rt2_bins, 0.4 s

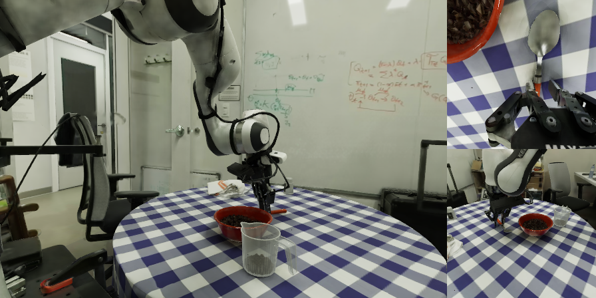R 726 28 16, 13 -8 -99, 50 87 0, 33. Camera 30 -375 298, 76 65 -9, 65 -76 2

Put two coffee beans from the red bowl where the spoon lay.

0 113 127 175 132 136 161 83
